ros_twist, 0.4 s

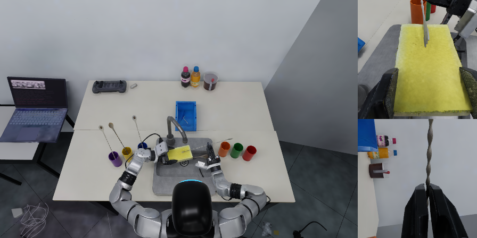R 365 -105 157, 94 24 24, -25 -1 97, 4. L 319 58 140, 22 -89 -40, -97 -24 0, 58. Camera -86 32 1086, 54 1 -84, 0 -100 -1

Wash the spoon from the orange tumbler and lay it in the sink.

right_twist: {linear: {x: 0.000, y: -0.001, z: 0.002}, angular: {x: 0.00, y: -0.02, z: 0.00}}
right_gripper: {position: 0.000}
left_twist: {linear: {x: 0.026, y: -0.112, z: -0.001}, angular: {x: -0.01, y: 0.00, z: 0.00}}
left_gripper: {position: 0.035}
